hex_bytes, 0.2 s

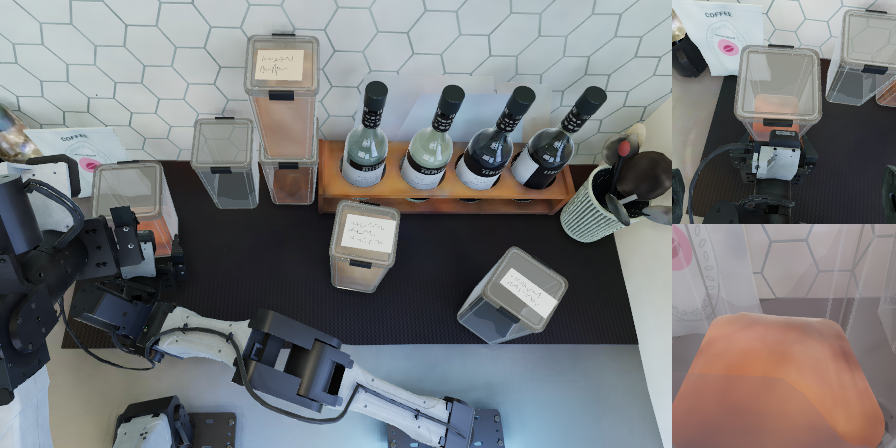R -313 806 316, -14 30 94, 99 8 13, 92. L -281 526 227, -13 72 68, 98 0 19, 98. Camera 881, 4 91 41, 100 -4 0

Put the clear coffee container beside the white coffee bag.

7DB80E8137EC8028054DB800800800800800800002
